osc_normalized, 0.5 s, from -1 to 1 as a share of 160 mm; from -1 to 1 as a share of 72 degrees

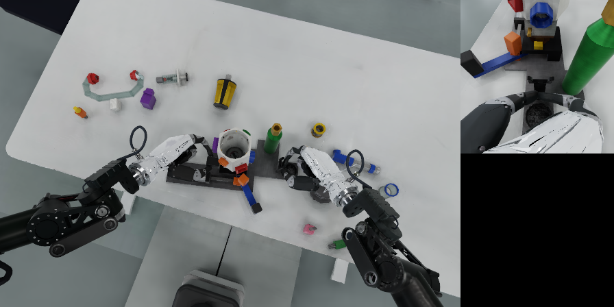R 436 -57 44, -19 76 -62, 97 26 1, 0, tips -1 116 194, -2 150 200, -11 117 143, -31 122 144, -48 129 144. L 386 97 68, 19 -85 -49, 98 22 0, 20, tips 26 106 197, 28 157 205, 31 119 145, 50 121 142, 66 128 140. Camera 241 -21 760, 25 12 -96, 36 -93 -2

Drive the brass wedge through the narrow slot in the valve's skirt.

[0.000, 0.000, 0.000, 0.000, 0.000, 0.000, 1.00, 0.000, 0.000, 0.000, 0.000, 0.000, 0.000, 0.000, 0.000, 0.000, 0.000, 0.000, 0.000, 0.000, 0.000, 0.000, 0.007, 0.003, -0.006, 0.000, 0.000, 0.000, 1.00, 0.000, 0.000, 0.000, 0.000, 0.000, 0.000, 0.000, 0.000, 0.000, 0.000, 0.000, 0.000, 0.000, 0.000, 0.000]
